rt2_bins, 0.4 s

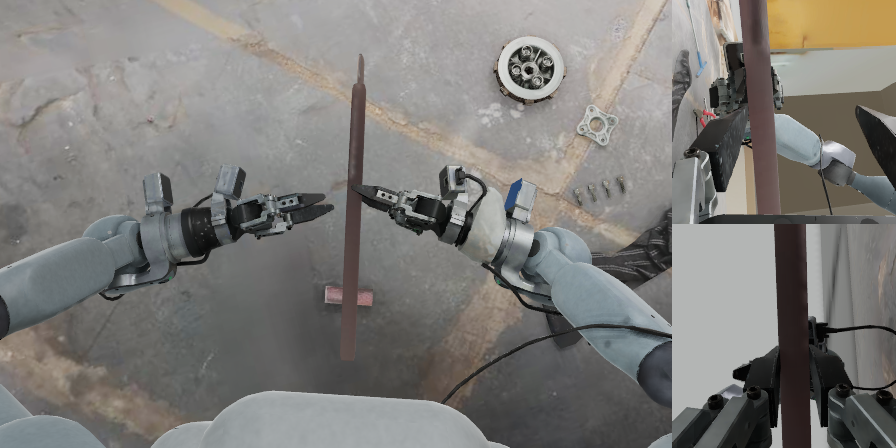R 401 -4 239, 25 96 13, -1 13 -99, 20. L 375 42 265, 25 -96 15, -3 15 99, 70. Camera 104 8 1442, 20 1 -98, 6 -100 0

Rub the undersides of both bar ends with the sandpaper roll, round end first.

0 138 137 104 83 114 148 255 109 144 101 160 72 103 78
